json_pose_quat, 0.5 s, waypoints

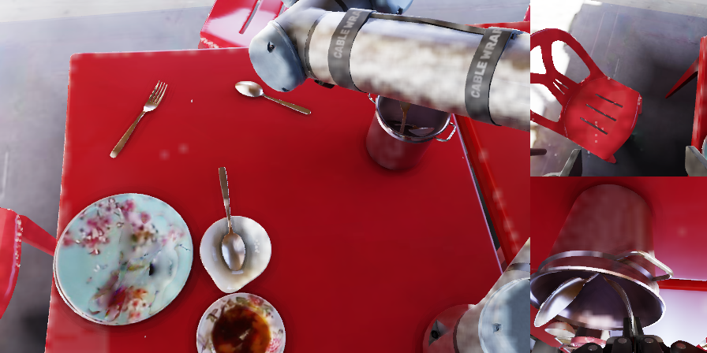R 428 -462 152, -27 -65 -70, 95 -28 -11, 5. L 373 439 430, 47 -1 -88, 0 -100 1, 88. Camera 1 -5 875, 42 -19 -89, -35 -93 4
{"right": {"position": [0.428, -0.462, 0.152], "rotation": [0.188, 0.728, 0.568, -0.335], "gripper": 0.005}, "left": {"position": [0.373, 0.439, 0.430], "rotation": [0.003, 0.970, 0.000, 0.242], "gripper": 0.088}}

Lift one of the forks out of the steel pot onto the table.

{"right": {"position": [0.437, -0.464, 0.181], "rotation": [0.186, 0.729, 0.566, -0.337], "gripper": 0.000}}
